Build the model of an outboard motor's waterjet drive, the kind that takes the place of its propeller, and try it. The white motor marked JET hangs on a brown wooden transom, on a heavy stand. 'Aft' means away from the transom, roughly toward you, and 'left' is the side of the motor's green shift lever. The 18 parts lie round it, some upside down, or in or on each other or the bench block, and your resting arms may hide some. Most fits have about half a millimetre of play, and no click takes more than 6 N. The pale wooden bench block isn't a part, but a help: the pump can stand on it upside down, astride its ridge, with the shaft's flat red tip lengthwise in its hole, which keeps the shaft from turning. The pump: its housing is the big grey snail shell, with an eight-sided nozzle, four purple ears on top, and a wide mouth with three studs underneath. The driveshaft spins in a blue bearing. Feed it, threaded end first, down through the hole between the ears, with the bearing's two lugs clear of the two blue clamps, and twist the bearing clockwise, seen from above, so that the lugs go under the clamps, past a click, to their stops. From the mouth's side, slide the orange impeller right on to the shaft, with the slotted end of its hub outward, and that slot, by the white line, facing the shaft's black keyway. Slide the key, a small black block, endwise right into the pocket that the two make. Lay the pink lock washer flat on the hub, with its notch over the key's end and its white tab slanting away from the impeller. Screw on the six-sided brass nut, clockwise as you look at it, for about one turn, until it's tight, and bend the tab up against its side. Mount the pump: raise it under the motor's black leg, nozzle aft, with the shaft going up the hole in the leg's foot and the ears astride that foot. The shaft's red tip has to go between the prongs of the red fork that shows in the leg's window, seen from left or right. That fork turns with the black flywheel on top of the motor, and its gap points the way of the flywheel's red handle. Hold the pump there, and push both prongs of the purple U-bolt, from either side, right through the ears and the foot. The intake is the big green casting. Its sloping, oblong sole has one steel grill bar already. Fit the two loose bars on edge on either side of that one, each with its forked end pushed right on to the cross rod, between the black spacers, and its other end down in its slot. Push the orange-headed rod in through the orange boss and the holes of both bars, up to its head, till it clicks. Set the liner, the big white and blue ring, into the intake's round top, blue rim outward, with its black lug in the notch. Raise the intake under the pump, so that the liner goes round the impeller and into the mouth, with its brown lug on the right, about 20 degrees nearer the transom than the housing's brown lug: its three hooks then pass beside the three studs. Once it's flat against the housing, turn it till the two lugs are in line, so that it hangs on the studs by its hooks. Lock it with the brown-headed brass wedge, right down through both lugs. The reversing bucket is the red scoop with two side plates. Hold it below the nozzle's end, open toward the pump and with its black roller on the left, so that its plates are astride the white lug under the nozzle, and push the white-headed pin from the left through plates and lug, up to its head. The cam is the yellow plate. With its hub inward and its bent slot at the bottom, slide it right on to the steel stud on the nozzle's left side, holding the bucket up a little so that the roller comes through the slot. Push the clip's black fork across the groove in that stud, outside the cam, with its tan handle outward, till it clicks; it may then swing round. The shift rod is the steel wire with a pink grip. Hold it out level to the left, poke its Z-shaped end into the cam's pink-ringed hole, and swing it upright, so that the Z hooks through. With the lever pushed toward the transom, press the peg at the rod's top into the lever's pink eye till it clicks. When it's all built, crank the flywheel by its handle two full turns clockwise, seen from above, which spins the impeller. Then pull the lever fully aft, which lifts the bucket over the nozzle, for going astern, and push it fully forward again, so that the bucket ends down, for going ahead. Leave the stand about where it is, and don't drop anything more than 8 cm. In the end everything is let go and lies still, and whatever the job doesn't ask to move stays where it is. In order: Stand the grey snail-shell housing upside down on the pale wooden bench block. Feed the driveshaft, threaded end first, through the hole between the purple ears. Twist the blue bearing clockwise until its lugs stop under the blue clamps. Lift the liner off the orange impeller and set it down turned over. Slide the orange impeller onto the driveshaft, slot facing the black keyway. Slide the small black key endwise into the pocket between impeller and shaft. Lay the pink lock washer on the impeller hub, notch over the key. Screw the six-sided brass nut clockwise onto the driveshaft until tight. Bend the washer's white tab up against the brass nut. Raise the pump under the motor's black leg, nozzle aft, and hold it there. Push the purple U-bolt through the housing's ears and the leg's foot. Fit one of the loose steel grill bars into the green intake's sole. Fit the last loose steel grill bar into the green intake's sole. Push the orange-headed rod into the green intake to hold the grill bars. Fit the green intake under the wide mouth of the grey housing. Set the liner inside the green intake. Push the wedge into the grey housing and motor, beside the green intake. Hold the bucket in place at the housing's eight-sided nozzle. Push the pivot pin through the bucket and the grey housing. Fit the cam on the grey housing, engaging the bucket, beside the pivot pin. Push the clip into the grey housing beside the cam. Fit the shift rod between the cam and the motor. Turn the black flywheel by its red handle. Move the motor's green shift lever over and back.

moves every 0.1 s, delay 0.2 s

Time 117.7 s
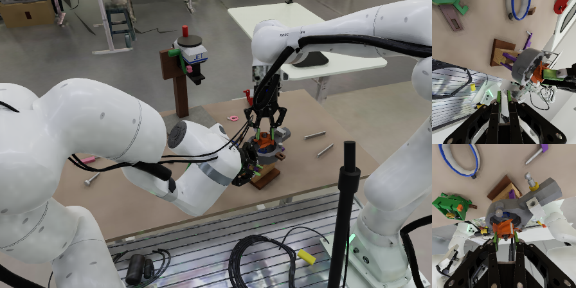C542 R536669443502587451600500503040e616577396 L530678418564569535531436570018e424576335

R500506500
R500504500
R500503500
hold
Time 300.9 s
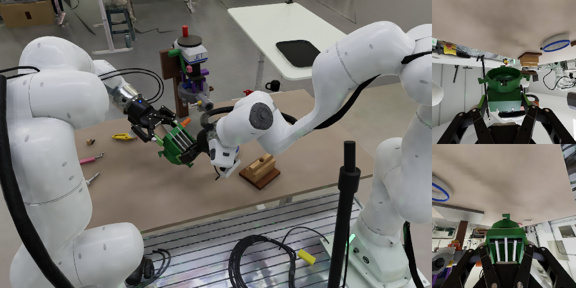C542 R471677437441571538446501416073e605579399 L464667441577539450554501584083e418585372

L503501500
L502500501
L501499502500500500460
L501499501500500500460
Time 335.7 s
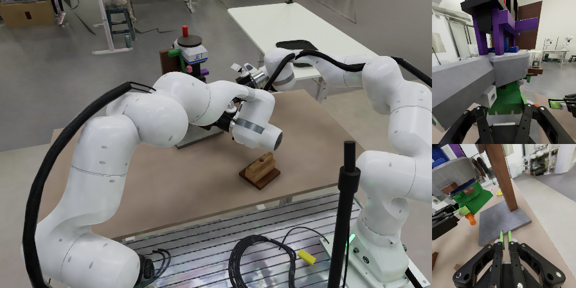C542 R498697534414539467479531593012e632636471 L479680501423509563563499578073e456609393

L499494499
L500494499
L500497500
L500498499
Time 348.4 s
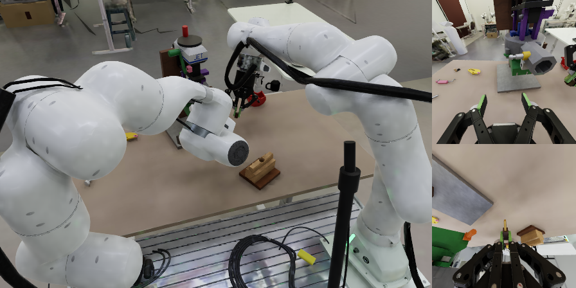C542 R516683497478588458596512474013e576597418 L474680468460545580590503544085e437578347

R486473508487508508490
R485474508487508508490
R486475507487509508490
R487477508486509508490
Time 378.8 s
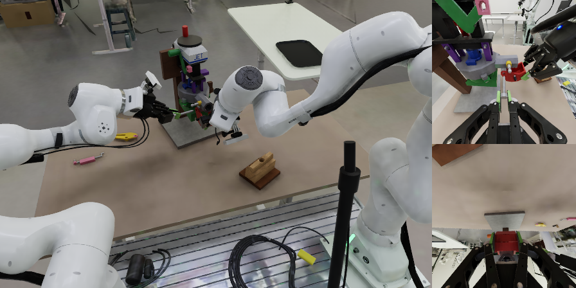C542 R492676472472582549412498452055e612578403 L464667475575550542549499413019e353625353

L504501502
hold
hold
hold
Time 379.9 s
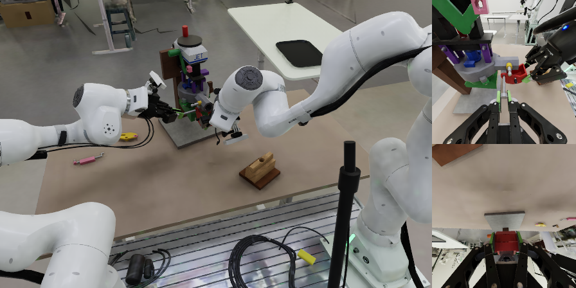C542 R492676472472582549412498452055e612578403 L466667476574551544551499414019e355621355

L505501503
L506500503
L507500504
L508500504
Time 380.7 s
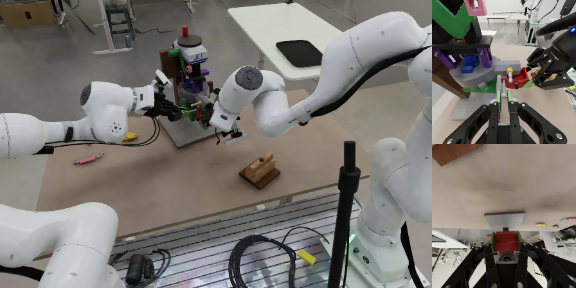C542 R493676472472582549412498452055e612578403 L471667479574551544551500414019e358619360

L508500504
L508500504
L505500502
L505500502
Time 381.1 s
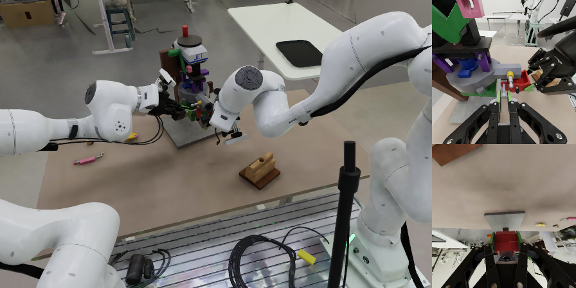C542 R493676472472582549412498452055e612578403 L473667480574551544551500414019e360618362

L505500502
L505500503
L505500502
L502500501
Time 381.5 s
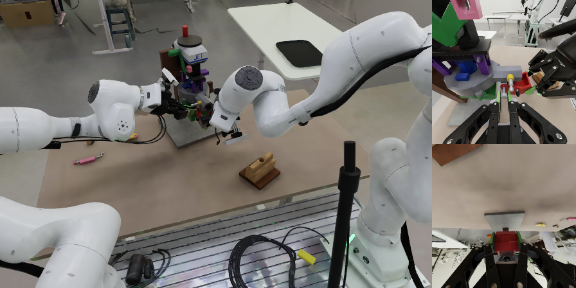C542 R492676472472582549412499452055e612578403 L475667481574551544551500414018e361617364

hold
hold
hold
L500500500500499500514
L500500500500499500506
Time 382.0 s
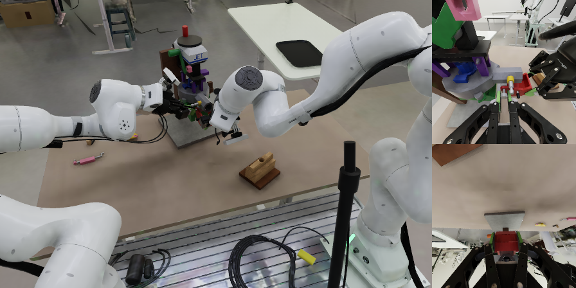C542 R492676472472582549412499452055e612578403 L476667482574551544551499414018e362617365

L500500500500500500506
hold
hold
hold
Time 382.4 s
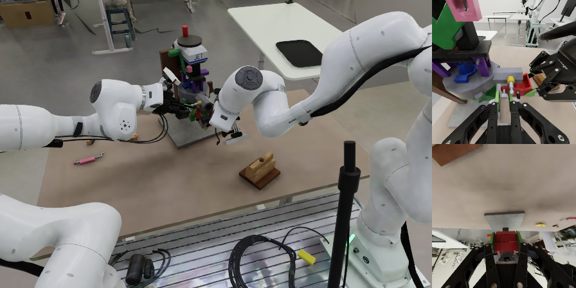C542 R492676472472582549412498452055e612578403 L476667482573551544552500415024e362616365

hold
hold
hold
hold
hold
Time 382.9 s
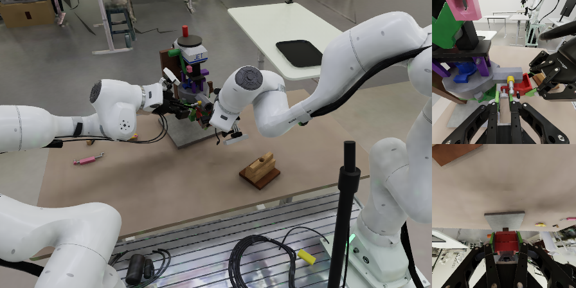C542 R492676472472582549412498452055e612578403 L476667482574551544551499414024e362617365

L498500498
L496500497
L492500495
L489500493
L490503493
L492505494
L496505496
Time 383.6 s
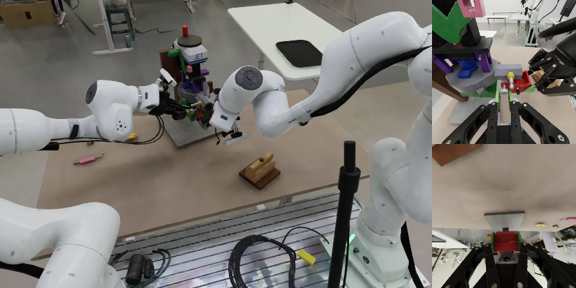C542 R493676472472582549412499452055e612578403 L473668480574551544552499414024e360618363

L498505498
L499503499501500500476
L500501499501500499476
L500500500501500499480
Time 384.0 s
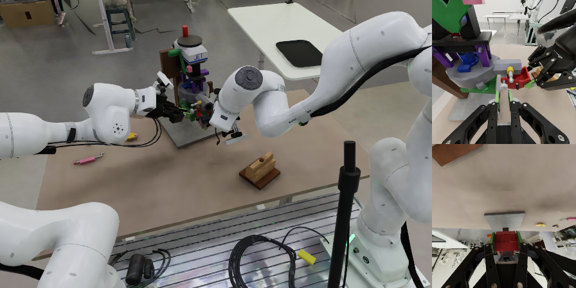C542 R493676472472582549412499452055e612578403 L471669479574551544551499414022e358619361

L500501500500500500489
hold
hold
hold
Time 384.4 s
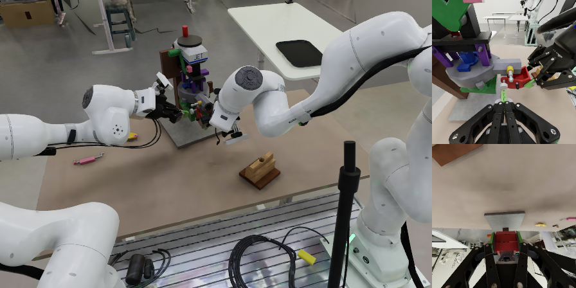C542 R493676472472582549412499452055e612578403 L471670479574550544551499414000e358620361

hold
hold
hold
hold
L501500500
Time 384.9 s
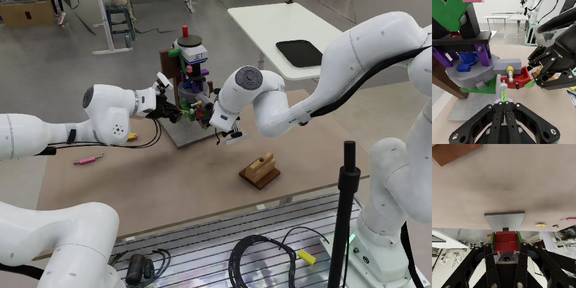C542 R493676472472582549412499452055e612578403 L471670479574551544551499414000e358619361

L502500501
L504500502
L505500503
L505501503
L505501503
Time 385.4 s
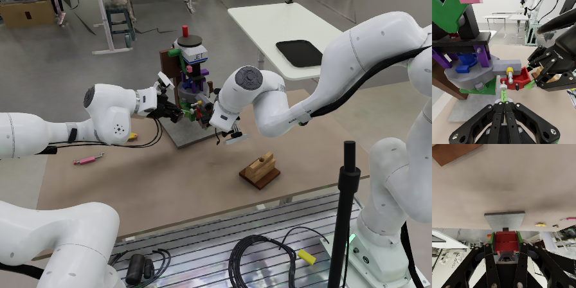C542 R493676472472582549412499452055e612578403 L472670479574551544551499414000e359619362

L504501503
L504500503
L504500503
L504501503
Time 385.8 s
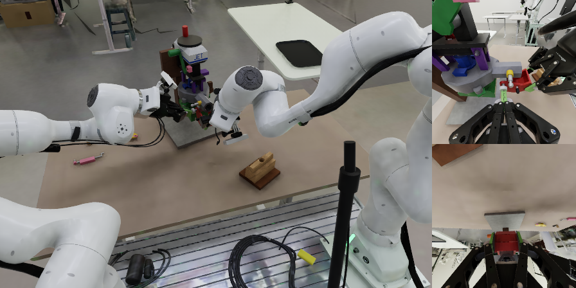C542 R493676472472582549412499452055e612578403 L474670480574551544551499414000e360618364

L504501503
L503501502
hold
hold
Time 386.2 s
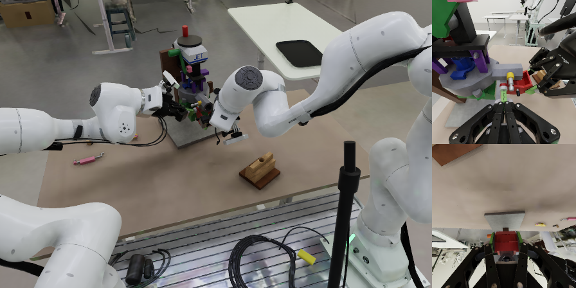C542 R493676472472582549412499452055e612578403 L476670481574551544551500414000e361618365

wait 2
L496500498
L492500496
L484500491
L479499487
L477499489498496499514
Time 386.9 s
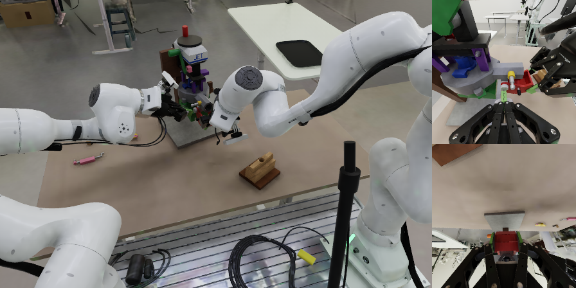C542 R492676472472582549412499452055e612578403 L474670481574551544552500414000e360618364

L478500493496492498500
L483501499493488498506
L485501503491485498500
L486501505491483498504
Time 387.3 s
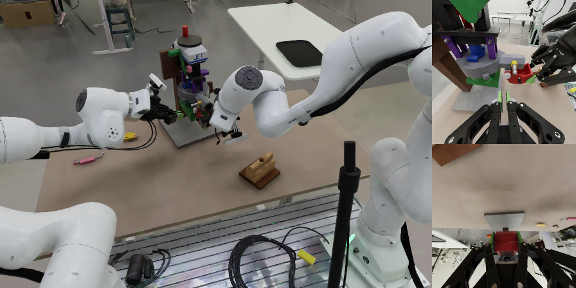C542 R492676472472582549412499452055e612578403 L465670478571551548558494419014e358616356

L486501504491483497506
L485503504491484497509e524472493
L484503505491484497500
L485503505491483497511
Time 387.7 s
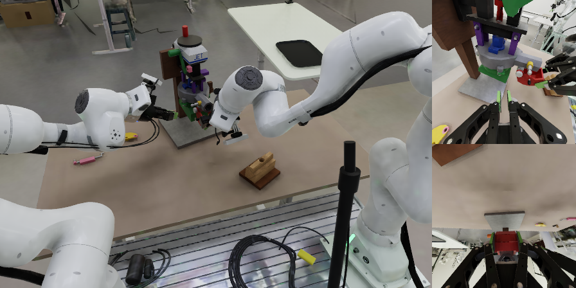C542 R492676472472582549412499452055e612578403 L459671480561555557575481437017e368603353

L486504504491483497507
L485504503491484497511
L484504504491484497506
L484505504491483497510
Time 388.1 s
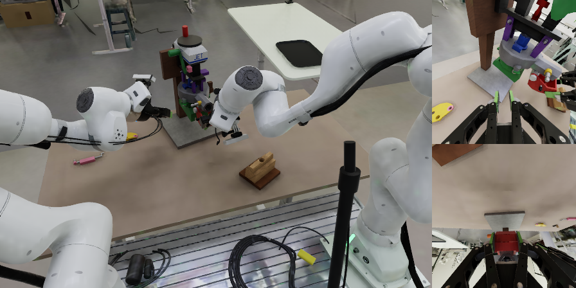C542 R492676472472582549412499452055e612578403 L452673483550560562587470460029e379592351

L485506505491483498506
L486506505491484498510
L485505505490484497506
L484506505490484497512
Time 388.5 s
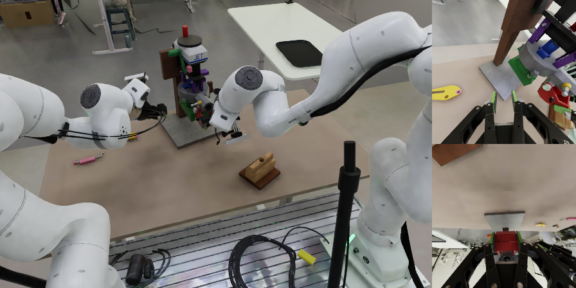C542 R492676472472582549412499452055e612578403 L446675485537567565592462487040e392585350

L485506505491483497507
L485508505491483497512
L485508504490484497506
L484508505490484497510
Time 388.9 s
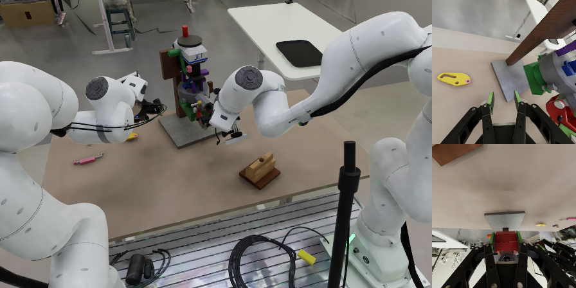C542 R492676472472582549412499452055e612578403 L439678487525574563589457514053e404581351

L485507505490483497505
L486509505490483498509
L486509505490484497506
L484509505491484497510
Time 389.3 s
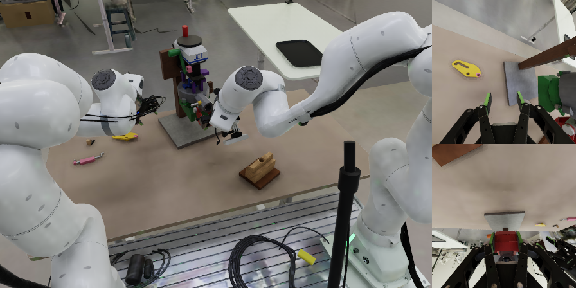C542 R492676472472582549412499452055e612578403 L433681489514581557580457541064e414579353

L485510505491484497505
L486511505490483497500
L486510506490484497500
L485510506490484497500
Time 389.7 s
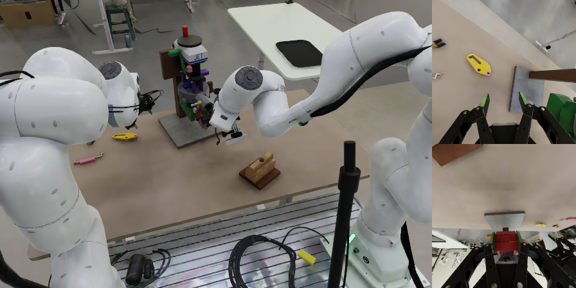C542 R492676472472582549412499452055e612578403 L427686490505588548565461565074e425579357

L484511505490483497500
L486512505490484496500
L487511505491484496500
L485512505490484496500
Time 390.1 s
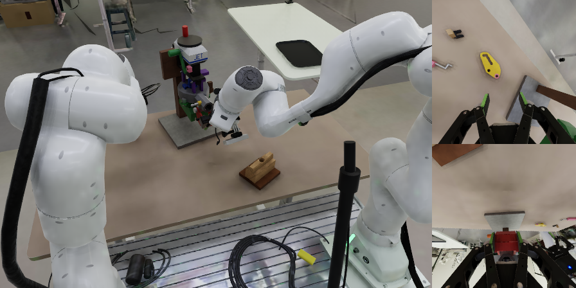C542 R493676472472582549412499452055e612578403 L420690492499593536545468583074e439583364

L485512505490484497500
L486513506490484497500
L487514506490483496500
L487513506491484496500
